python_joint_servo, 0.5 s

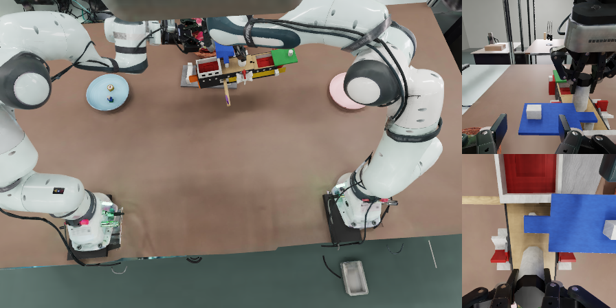R joints 31 28 19 -78 -21 92 -42, 490 -109 292, 2 -31 -95, 100 9 -1, 31. L joints -9 26 -24 -105 -94 133 132, 572 18 304, 9 -96 -26, -100 -9 -1, 62. Camera -203 -15 1121, 34 -2 -94, -8 -100 -1
right.servo_j([0.547, 0.486, 0.325, -1.367, -0.372, 1.600, -0.735])
right.gripper.move(0.031)
left.servo_j([-0.156, 0.448, -0.421, -1.835, -1.646, 2.326, 2.302])
left.gripper.move(0.062)

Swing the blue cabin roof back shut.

right.gripper.move(0.000)
left.servo_j([-0.164, 0.462, -0.416, -1.814, -1.594, 2.335, 2.249])
